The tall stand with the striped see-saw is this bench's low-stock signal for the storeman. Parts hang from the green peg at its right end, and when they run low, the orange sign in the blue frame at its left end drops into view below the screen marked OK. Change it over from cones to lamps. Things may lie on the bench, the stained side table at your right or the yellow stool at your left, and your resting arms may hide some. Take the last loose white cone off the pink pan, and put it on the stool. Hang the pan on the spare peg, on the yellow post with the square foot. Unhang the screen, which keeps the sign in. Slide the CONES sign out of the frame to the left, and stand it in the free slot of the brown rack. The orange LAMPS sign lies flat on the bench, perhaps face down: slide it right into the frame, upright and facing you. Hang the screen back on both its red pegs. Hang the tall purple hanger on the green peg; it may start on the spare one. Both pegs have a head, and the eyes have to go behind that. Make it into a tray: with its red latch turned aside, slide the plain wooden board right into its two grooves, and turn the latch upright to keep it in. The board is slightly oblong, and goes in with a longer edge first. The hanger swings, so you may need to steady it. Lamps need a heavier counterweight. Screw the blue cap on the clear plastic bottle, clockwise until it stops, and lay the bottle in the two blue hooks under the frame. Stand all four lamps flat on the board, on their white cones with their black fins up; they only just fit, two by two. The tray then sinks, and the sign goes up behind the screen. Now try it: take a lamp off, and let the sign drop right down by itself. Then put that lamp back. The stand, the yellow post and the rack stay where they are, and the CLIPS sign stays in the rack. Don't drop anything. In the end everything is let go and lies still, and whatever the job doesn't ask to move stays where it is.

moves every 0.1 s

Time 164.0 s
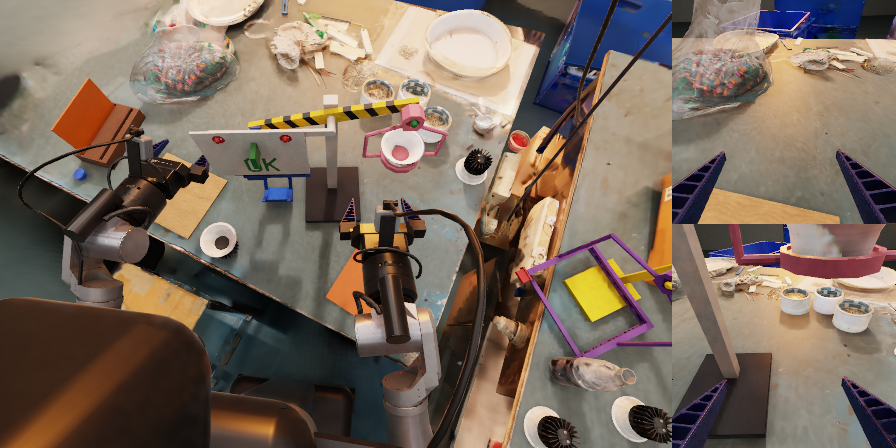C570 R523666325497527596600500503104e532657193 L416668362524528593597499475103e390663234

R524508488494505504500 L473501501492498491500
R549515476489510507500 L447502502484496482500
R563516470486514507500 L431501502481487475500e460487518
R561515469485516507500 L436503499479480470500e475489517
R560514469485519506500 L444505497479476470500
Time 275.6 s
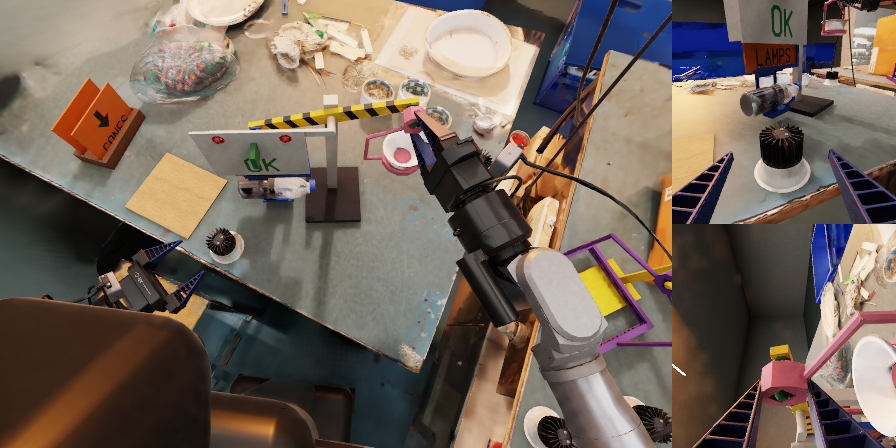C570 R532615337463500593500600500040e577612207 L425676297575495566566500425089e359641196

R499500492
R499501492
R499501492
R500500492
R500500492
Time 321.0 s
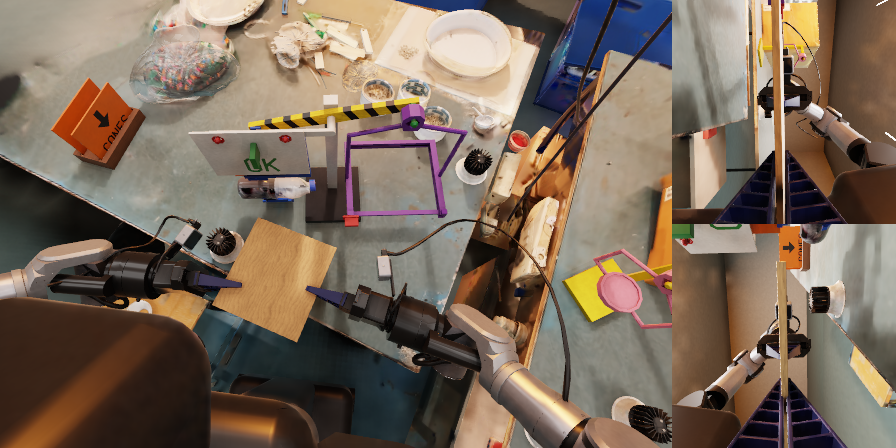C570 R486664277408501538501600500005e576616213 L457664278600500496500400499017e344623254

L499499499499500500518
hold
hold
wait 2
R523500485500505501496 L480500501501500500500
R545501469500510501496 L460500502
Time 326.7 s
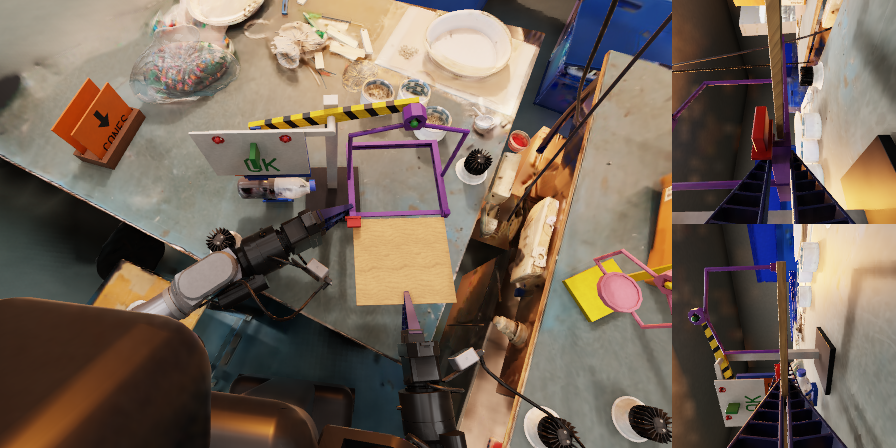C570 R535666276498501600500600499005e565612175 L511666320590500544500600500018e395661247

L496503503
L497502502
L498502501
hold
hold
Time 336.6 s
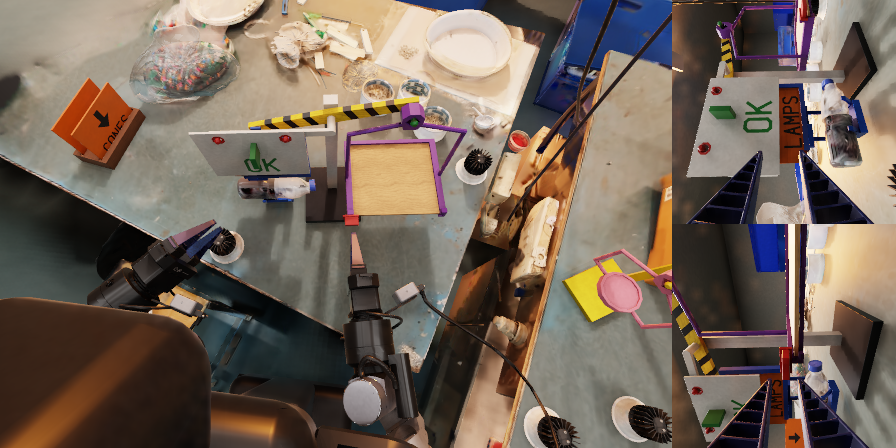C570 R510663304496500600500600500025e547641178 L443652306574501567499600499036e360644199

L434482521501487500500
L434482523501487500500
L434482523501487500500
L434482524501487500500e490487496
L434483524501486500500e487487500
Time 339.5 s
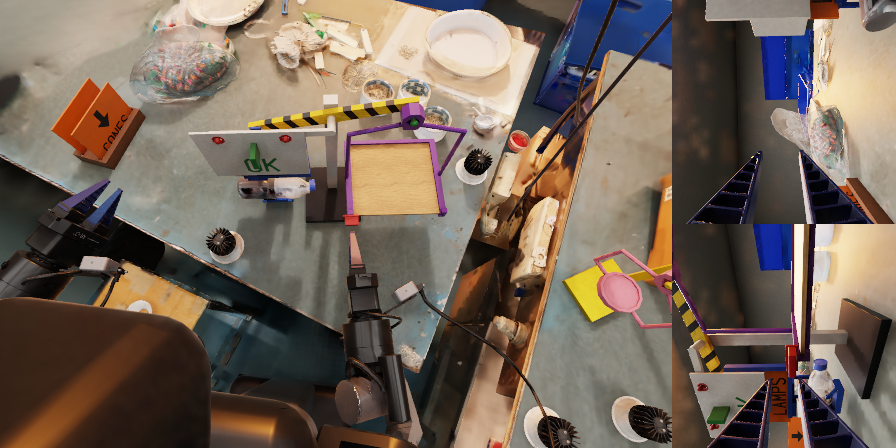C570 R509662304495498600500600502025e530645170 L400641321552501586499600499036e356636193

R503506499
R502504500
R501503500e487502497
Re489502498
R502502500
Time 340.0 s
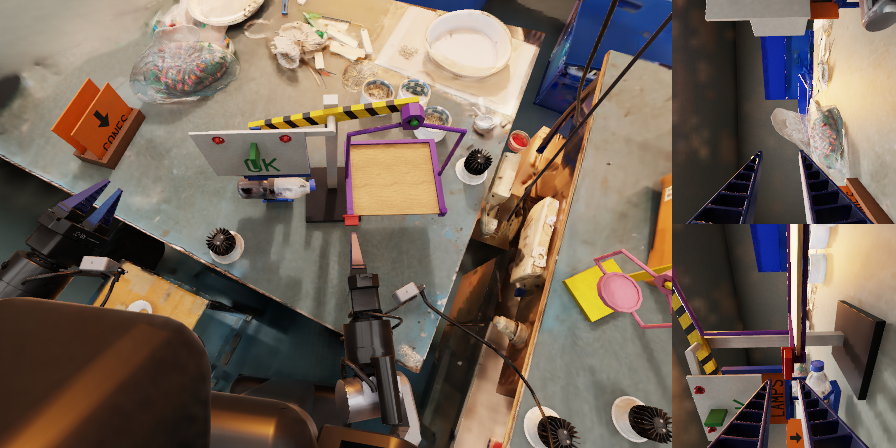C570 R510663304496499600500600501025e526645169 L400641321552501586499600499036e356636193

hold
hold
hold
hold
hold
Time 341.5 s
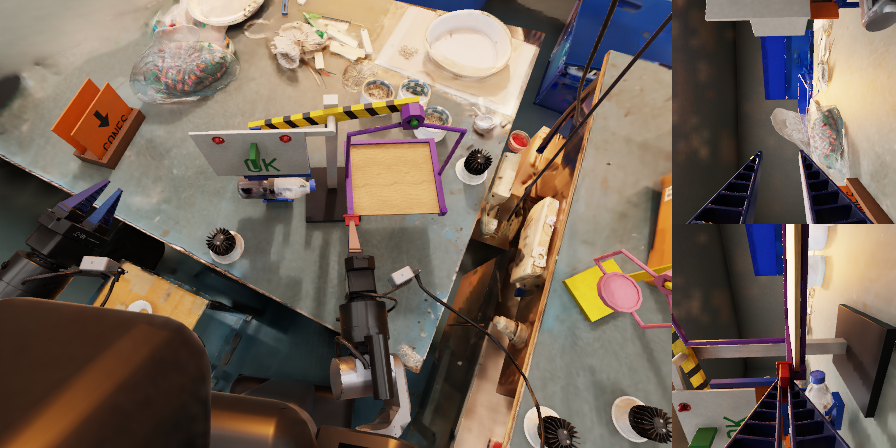C570 R509664312498501600500600499008e520651175 L400641321552501586499600499036e356636193

R499499501501500500493
R499499501500500500493
hold
hold
R500499500501500481493
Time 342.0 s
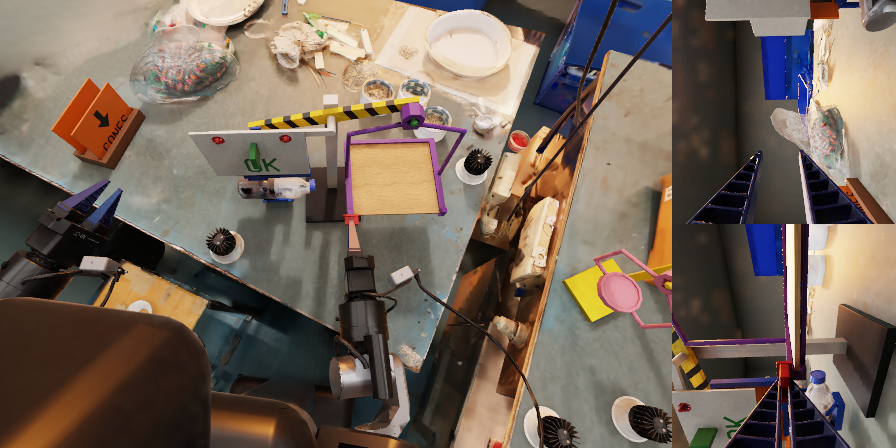C570 R509664312498501600506600499008e519652175 L400641321552501586499600499036e356636193

R500499500501500463493
R501500500500500458493
R501500500500500458493
R501500499501500458493
R500499499501500459493
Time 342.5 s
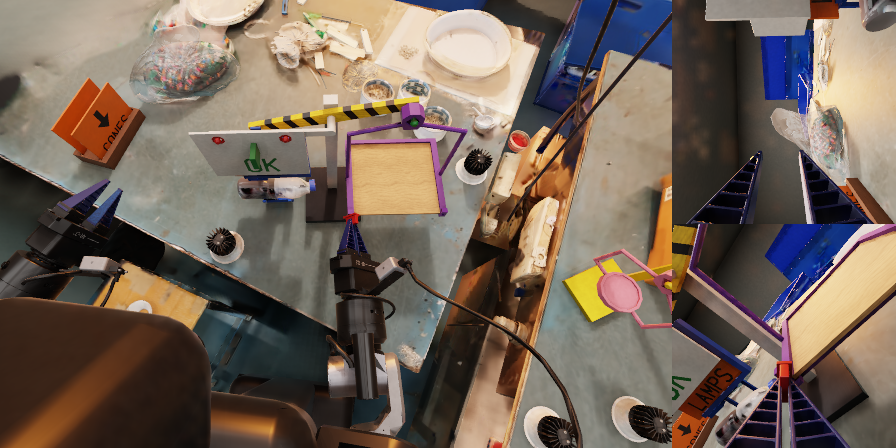C570 R509664312498501600574567501008e516652175 L400641321552501586499600499036e356636193

R500499499500500459493
R500500500500500458493
R500500500501500458493
R499499500501500458493
R499500499500500477493
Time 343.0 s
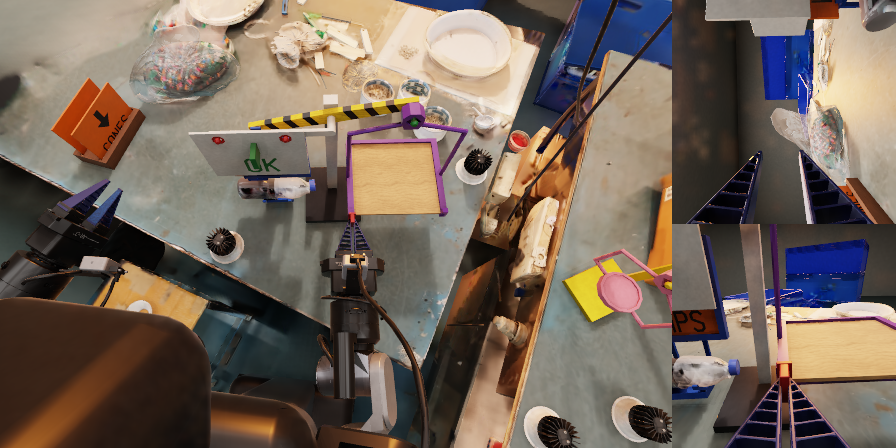C570 R509664312498501600600499502008e513652175 L400641321552501586499600499036e356636193

R500500499500501495493
R500500499500500500519
R499499500500500500519
R500500500500500500514
hold
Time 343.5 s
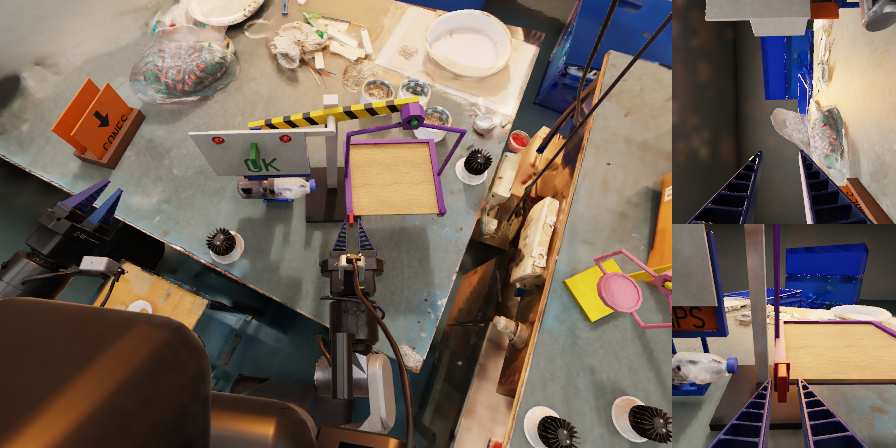C570 R509664312499501600600496501025e512651174 L400641321552501586499600499036e356636193

hold
hold
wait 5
R499500481
R499500463499499500500
R477509465493489500500
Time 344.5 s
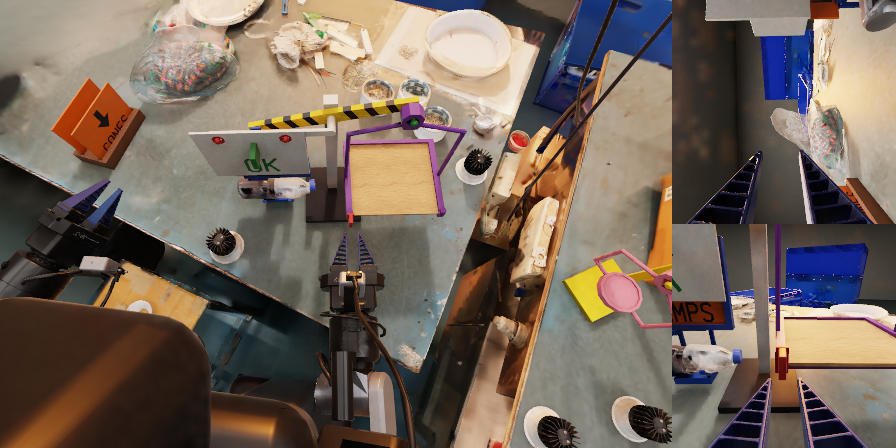C570 R507665304496503600600496504025e513647169 L400641321552501586499600499036e356636193

R455515476488480498500
R441514490490476498500
R435509500494476500500
R433510503497476501500
R434514502498476501500
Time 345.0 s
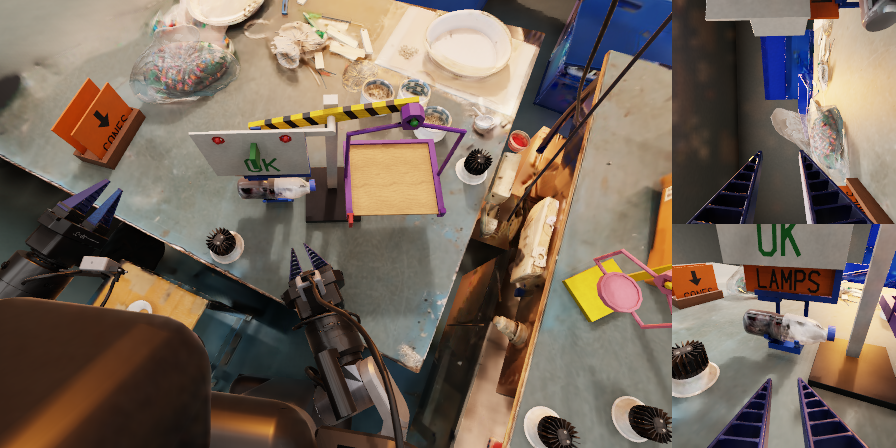C570 R477672300457515589590498544025e540647181 L400641321552501586499600499036e356636193

R436517502498476500540
R436517501499476500540
R436518501500475501539
R436518500500475501519
R458513501501483500508
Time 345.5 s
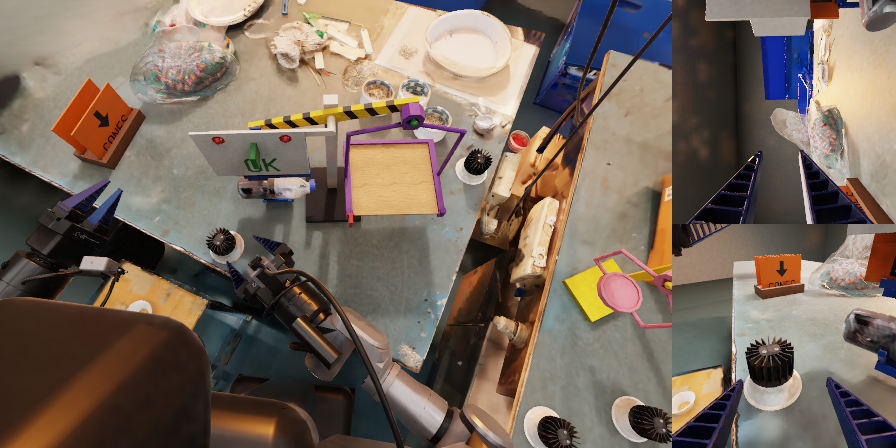C570 R446679301424515564565500576077e550651213 L400641321552501586499600499036e356636193

R478507501501490500500
R491504500500496501500
R497501500
hold
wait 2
R491503505
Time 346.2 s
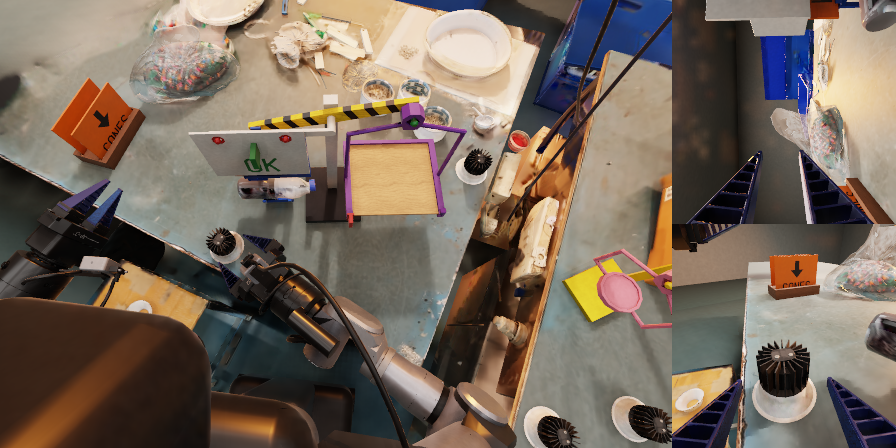C570 R442681302421514559560500580078e549651220 L400641321552501586499600499036e356636193

R483506512
R479506516
R482507514
R488504509
R495502504500500499466
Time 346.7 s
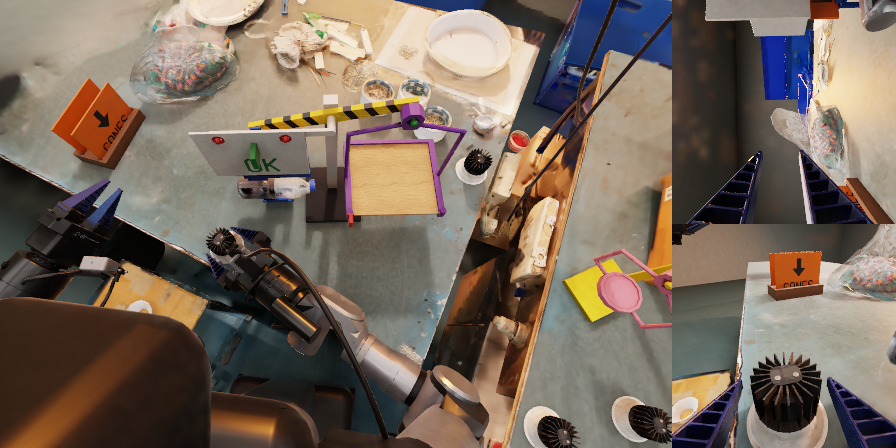C570 R434683307421514559560500580071e542654226 L400641321552501586499600499036e356636193

R499501501500500499466
R500500500500500500479
R500499500500500500486
R500499500500500500486
R500500500500500500486
R500484500
R500468500
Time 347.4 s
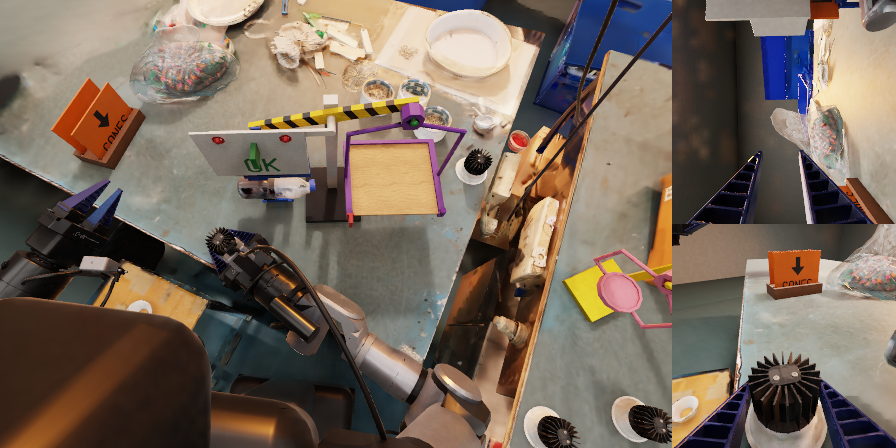C570 R434680307421515560560500580059e543654226 L400641321552501586499600499036e356636193

R498472501
R499489500
hold
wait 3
R524488505500503500490
R546477510500506500490
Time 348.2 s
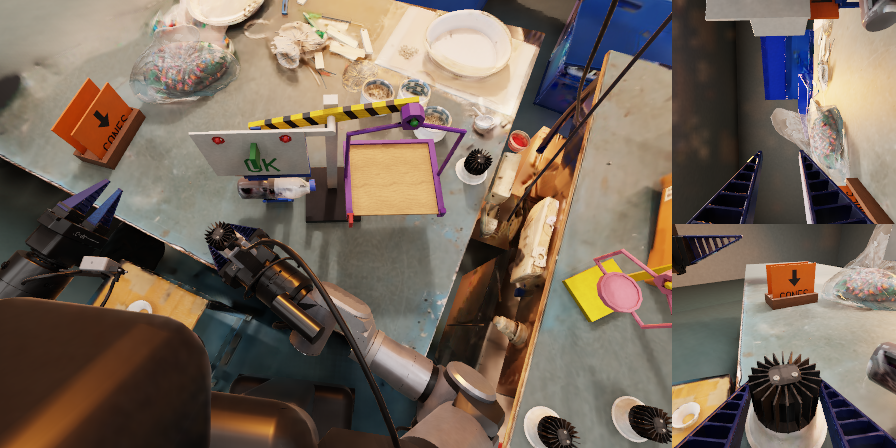C570 R440673308422514561562500578059e548650226 L400641321552501586499600499036e356636193

R556471513501508500490
R554469510501508500490
R555469510500508500490
R555468510500508500490
R554467510501508500490
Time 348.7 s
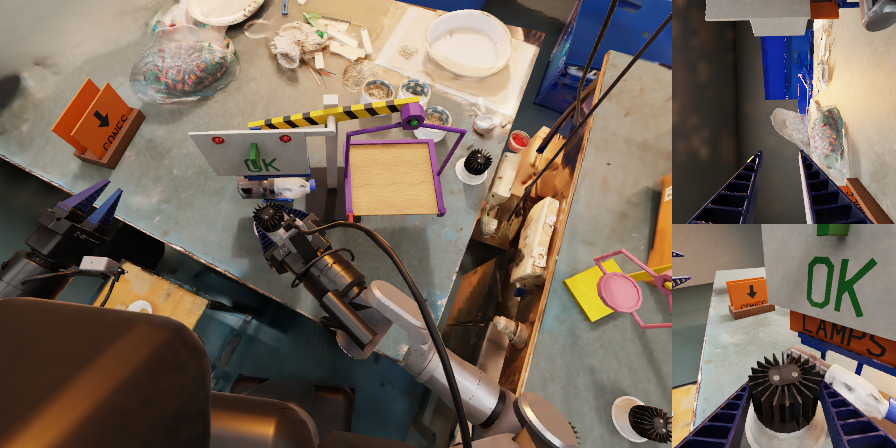C570 R468658314432514572573501569059e565636218 L400641321552501586499600499036e356636193

R553466509501508500490
R553466510501508500490
R553466510501509500490
R556473511501511499490
R558480511500512499490
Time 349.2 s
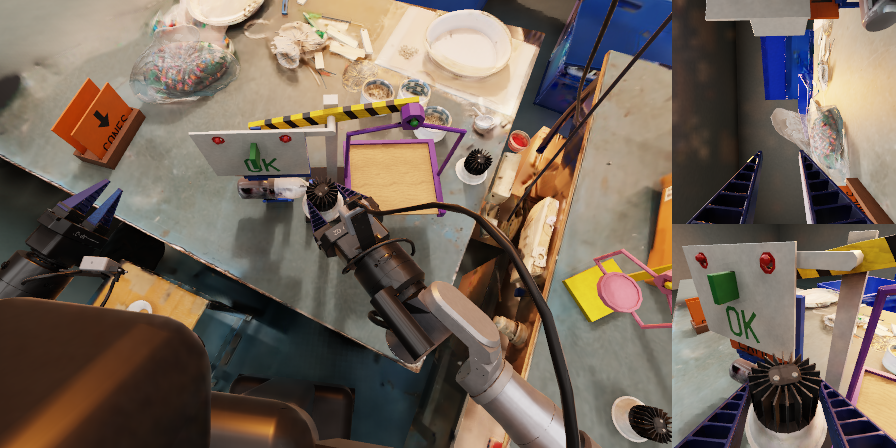C570 R496643319445514583583500555059e574621208 L400641321552501586499600499036e356636193

R562491512500515500490
R563497513501516500490
R561514509500517500490
R556524505500516499490
R535524500499511499490
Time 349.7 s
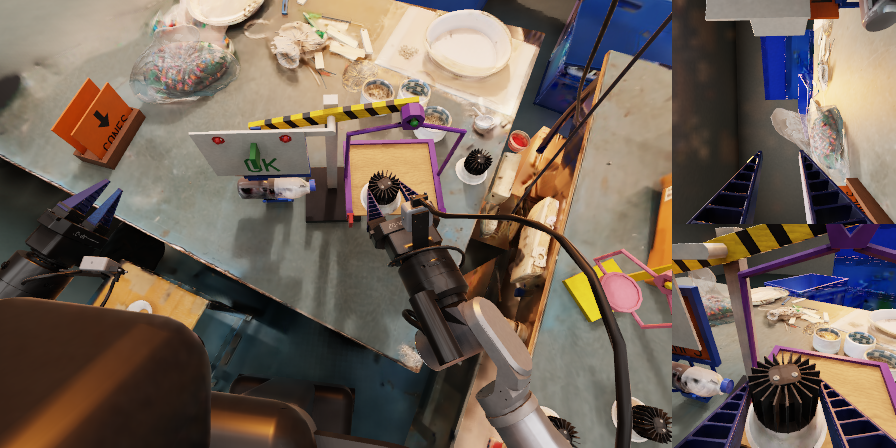C570 R524647323469514594595500532059e571623196 L400641321552501586499600499036e356636193

R517517498499505499490
R506508498
R503504499
hold
hold
R496502515
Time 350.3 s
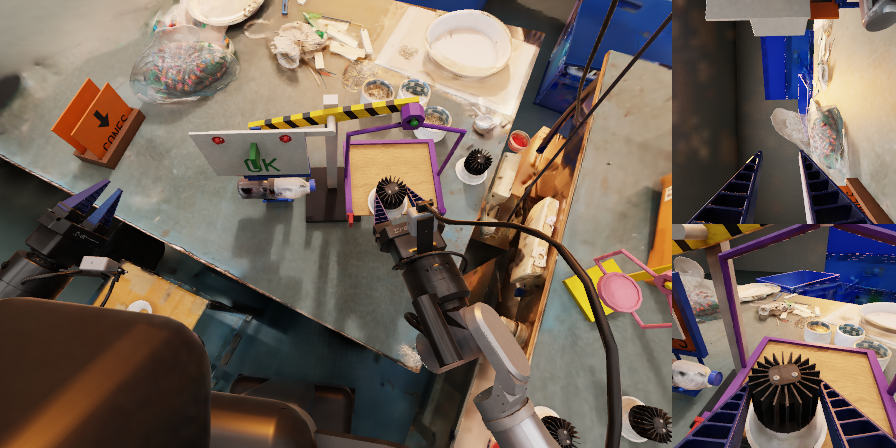C570 R527650323471515595596499529059e570625195 L400641321552501586499600499036e356636193

R492503529500500501490
R493501525
R494502525499500500490
R492503531498500500490
R493500525
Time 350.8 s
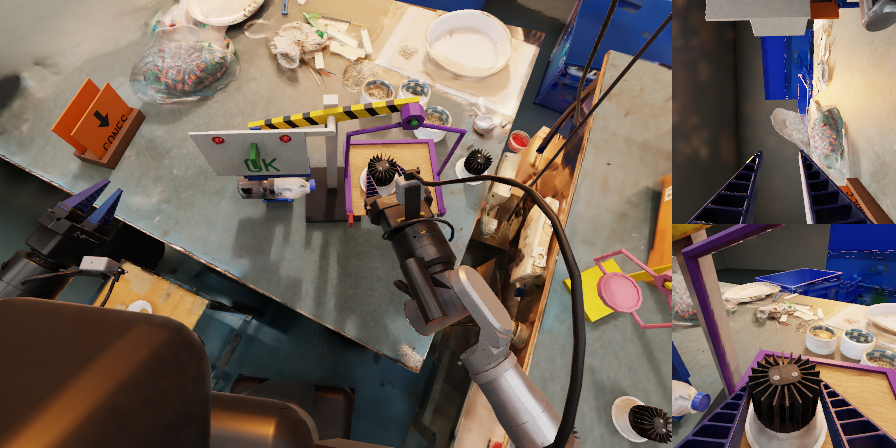C570 R523651337471516594596500529059e570629210 L400641321552501586499600499036e356636193

R494502522
R494505523499499501490
R494502519
R496503515
R496506514
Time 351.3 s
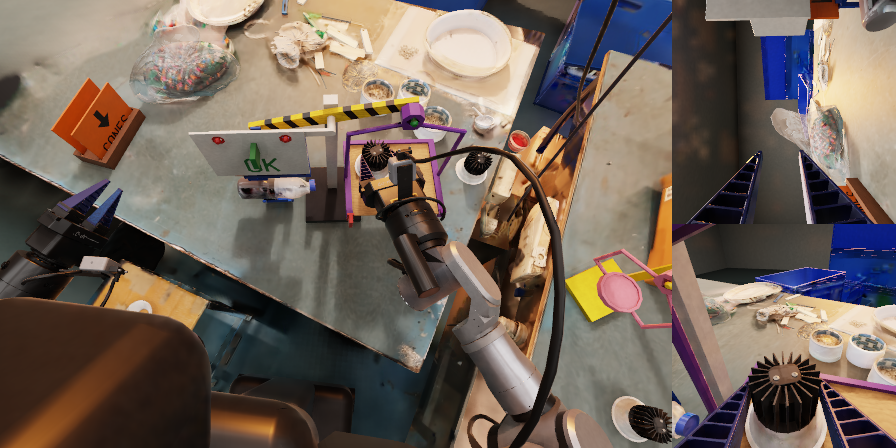C570 R521653346470517594595501530059e569630219 L400641321552501586499600499036e356636193

R497505511
R498503507
R498503506
R498503505
R498502505
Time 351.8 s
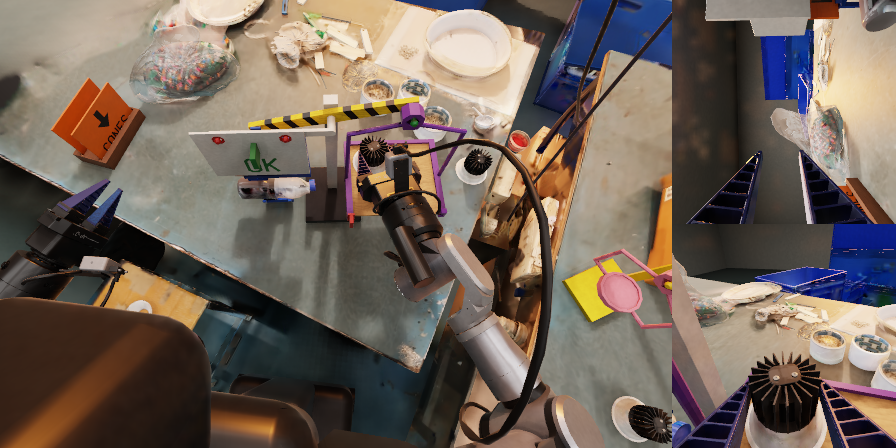C570 R520655350470516594595501530059e568632223 L400641321552501586499600499036e356636193

R501503501499500499490
R503504497497500497490
R505505495496500496490
R505505495496500496490
R503504497498500498514
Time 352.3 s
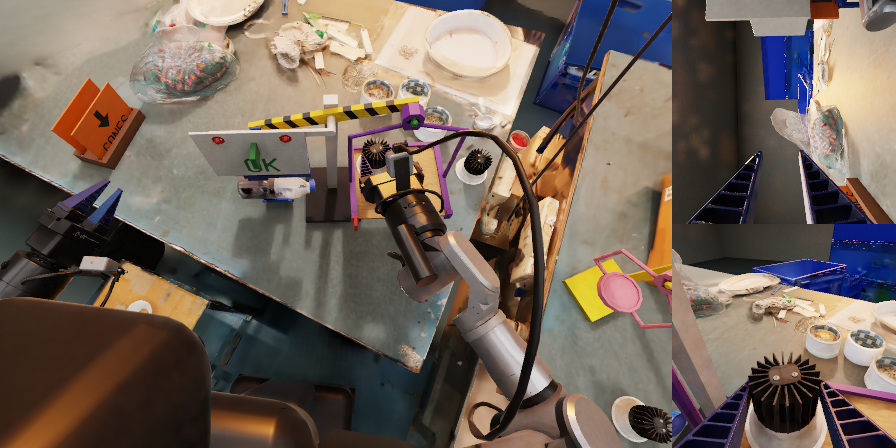C570 R522656349471521593595498530060e570628223 L400641321552501586499600499036e356636193

R501503499499500499514
R500502499499500500511
hold
hold
hold
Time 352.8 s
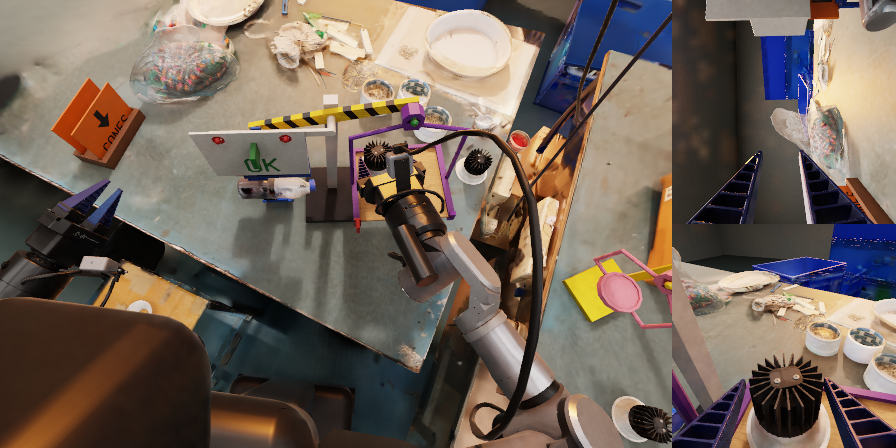C570 R522656348471522593595498530072e570627221 L400641321552501586499600499036e356636193

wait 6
R505494482
R511487464
R525487460500504500500
R534487463500507501500
R552490470499513502500
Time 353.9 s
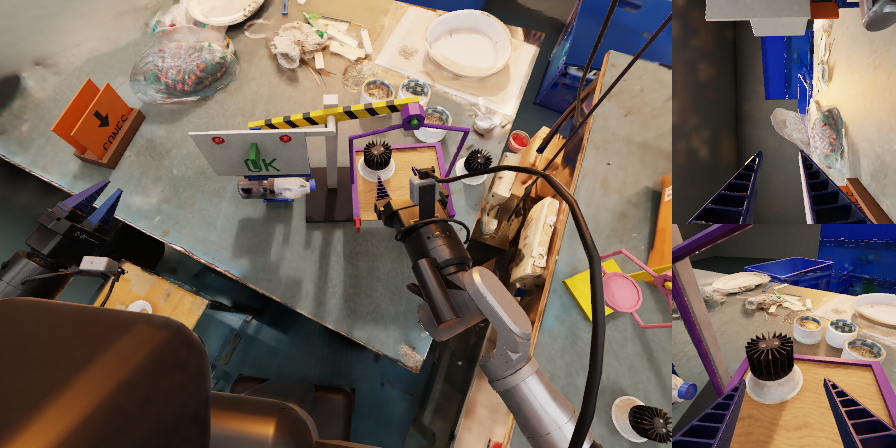C570 R533651332478523595597500523072e573621206 L400641321552501586499600499036e356636193

R564491477499516503500
R571496484499518502500
R571500489500517502500
R573507498501516501500
R573512506503515500500
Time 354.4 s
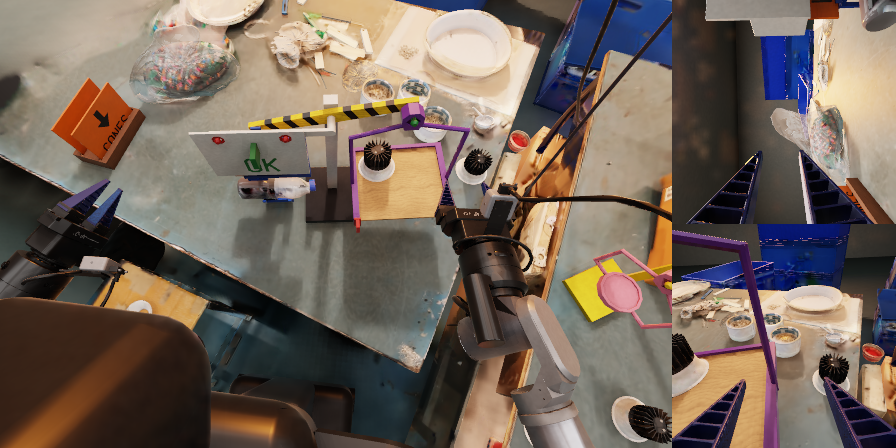C570 R568651327504522597600503495072e571621195 L400641321552501586499600499036e356636193

R569517517504514499506
R565520525505513498506
R547535531504510498500
R532550534503508498500
R506558535501504499500
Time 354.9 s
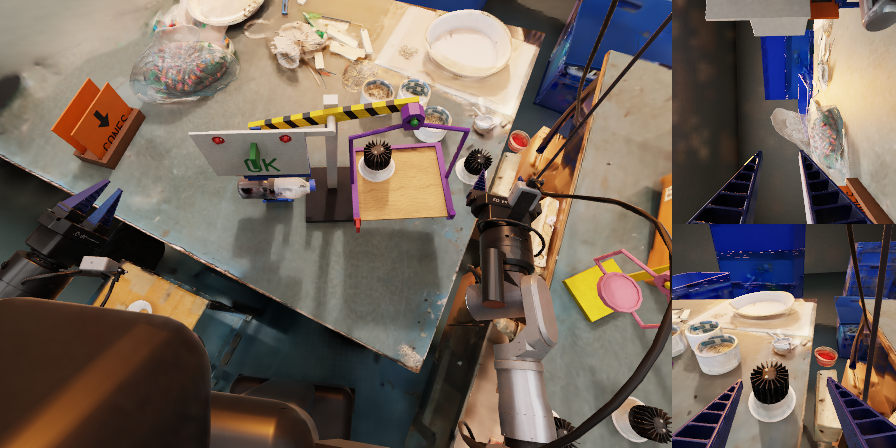C570 R592667342522514596597501477077e563639209 L400641321552501586499600499036e356636193

R489558536500502499500
R486538525
R491521512
R499507504
R500503501
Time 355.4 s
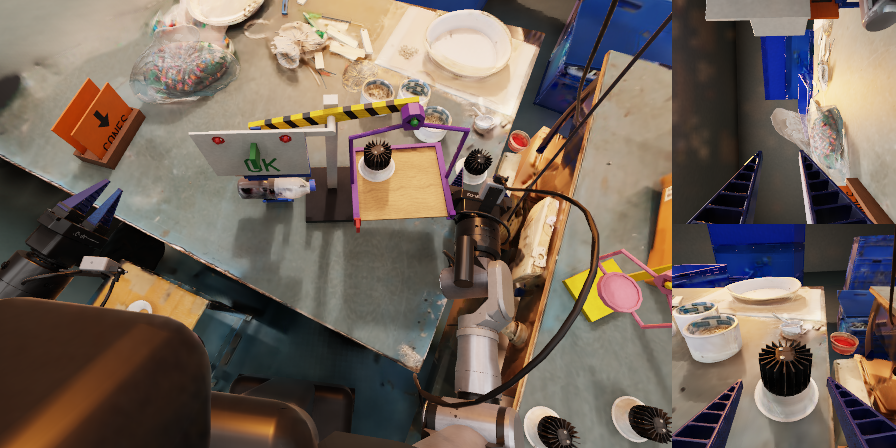C570 R587681350523514596597500476077e552648222 L400641321552501586499600499036e356636193

hold
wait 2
R503503510
R506506520
R505507526
R504508523
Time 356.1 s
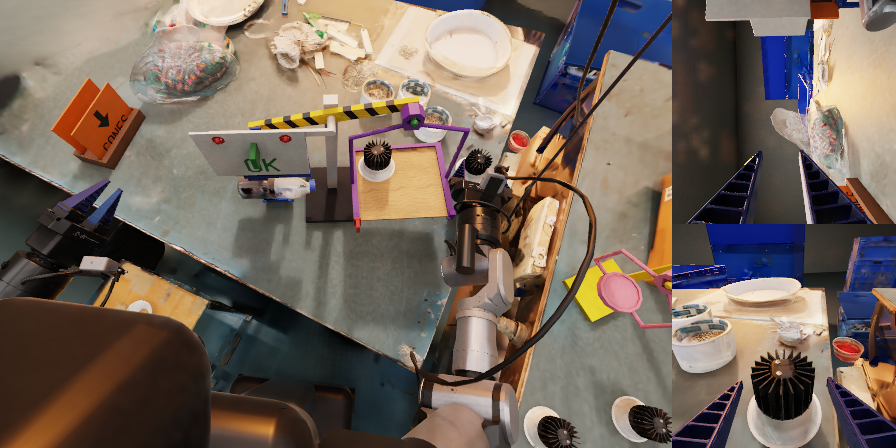C570 R590682358524514596597500476077e551647230 L400641321552501586499600499036e356636193

R502506515
R500504506500500500467
R500503501500500500467
R500501500500500500479
R500501499500500500486
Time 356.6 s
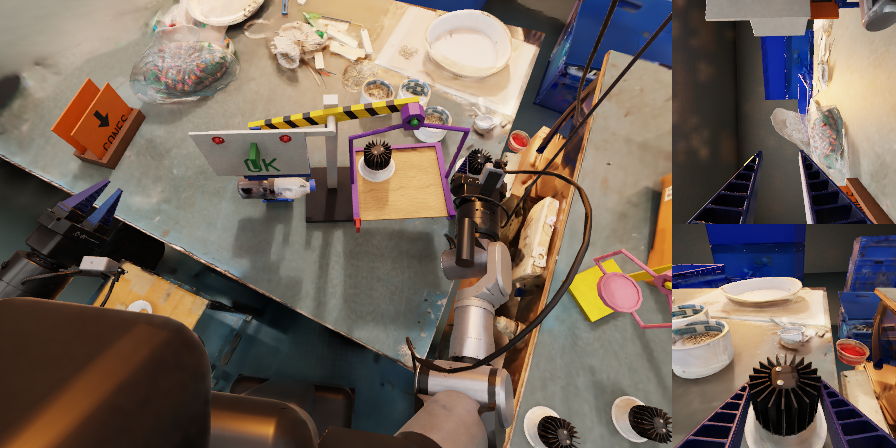C570 R590683361524514596597500476059e551646234 L400641321552501586499600499036e356636193

R499501499500500500486
R500501500500500500486
R499485500
R499469500
R499473501
R497491501
R499502499
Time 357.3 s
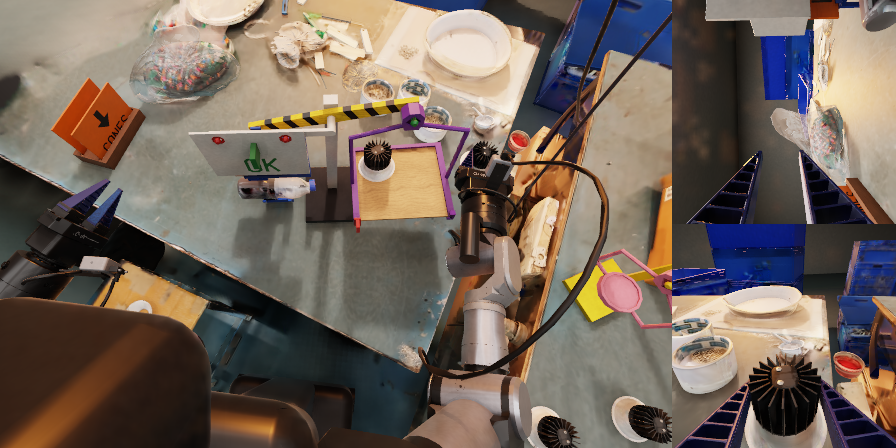C570 R590675361524514596597499476059e555644230 L400641321552501586499600499036e356636193

hold
hold
R497481482
R495462465499499500490
R493452458
R491451459
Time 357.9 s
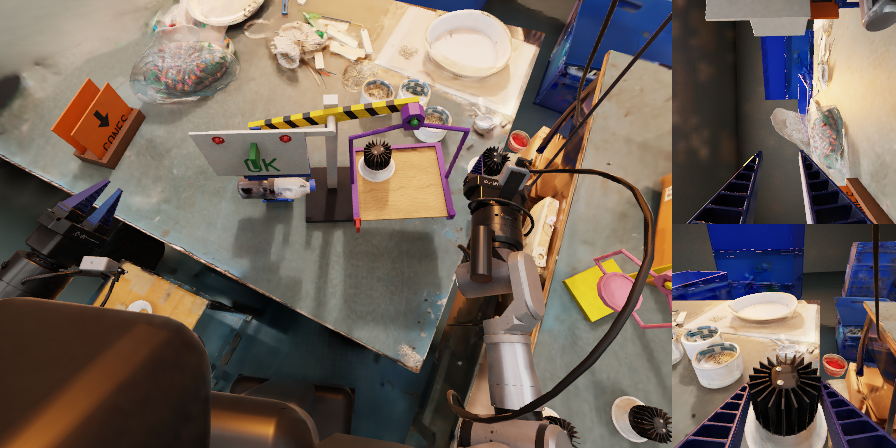C570 R589662347523515596597500476059e563638214 L400641321552501586499600499036e356636193

R489453458500499498490
R488453458
R475460459499498499490
R465466461
R452476467499498498490
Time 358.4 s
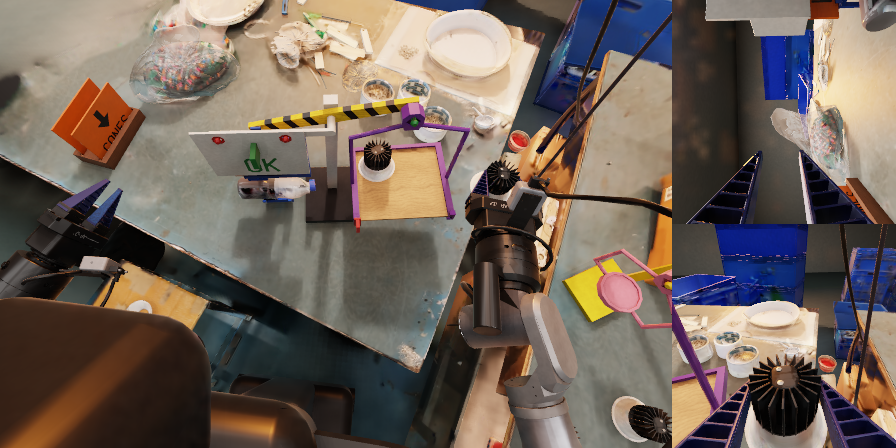C570 R577643327522517596597497478059e568628195 L400641321552501586499600499036e356636193

R446483471
R439491484499498499490
R436497495498497499490
R438508508498496499490
R443518515498497499490
